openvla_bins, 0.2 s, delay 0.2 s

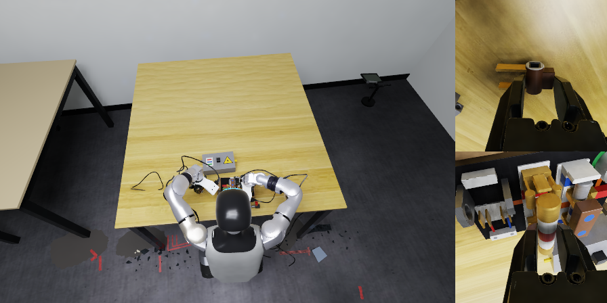R 62 160 1216, -24 21 95, -97 -12 -22, 17. L -145 198 1233, -4 60 80, -53 66 -52, 28. Camera 1181, -1 -53 -85

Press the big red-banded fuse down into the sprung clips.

128 129 129 128 129 128 2 128 128 128 128 128 128 47
